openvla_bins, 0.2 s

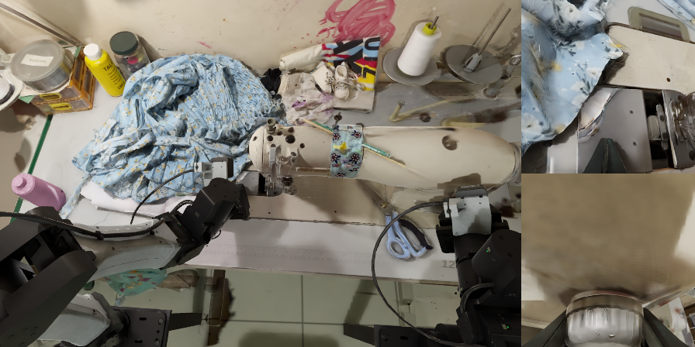R 382 54 610, 31 -66 68, 83 -16 -53, 42. L -48 35 754, 35 -37 86, 91 -7 -40, 0. Camera 723, -3 -38 -92

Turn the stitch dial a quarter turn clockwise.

128 128 128 130 100 140 96 135 129 128 128 128 128 0
